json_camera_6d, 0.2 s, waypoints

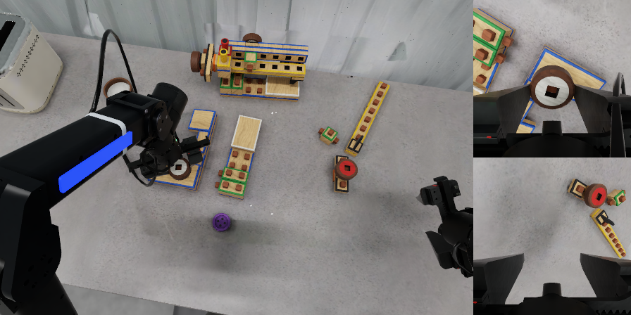R 359 111 576, 2 -5 100, -29 -96 -4, 70. L -132 23 692, 8 37 93, -95 30 -4, 51. Camera 757, 0 -37 -93
{"right": {"position": [0.359, 0.111, 0.576], "rotation": [-0.958, 0.285, 0.035, -0.287, -0.957, -0.043], "gripper": 0.070}, "left": {"position": [-0.132, 0.023, 0.692], "rotation": [0.295, 0.879, -0.375, -0.952, 0.304, -0.035], "gripper": 0.051}}

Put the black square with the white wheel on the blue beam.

{"right": {"position": [0.358, 0.111, 0.576], "rotation": [-0.958, 0.284, 0.041, -0.286, -0.957, -0.039], "gripper": 0.070}, "left": {"position": [-0.110, -0.018, 0.741], "rotation": [0.042, 0.908, -0.417, -0.987, 0.103, 0.125], "gripper": 0.011}}
